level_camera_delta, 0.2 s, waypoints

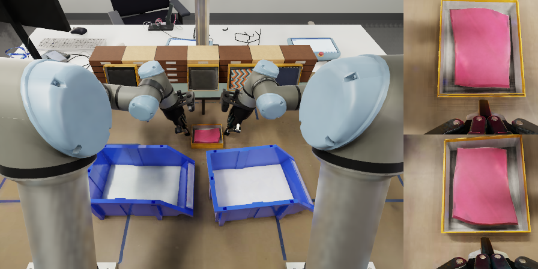R 102 725 585, -34 94 -8, -1 8 100, 0. L -59 725 581, 34 94 -8, 1 -9 -100, 0. Camera 759, 0 78 62, 100 0 0

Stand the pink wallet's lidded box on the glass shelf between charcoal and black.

R501511501476499500500 L498512502476499499501
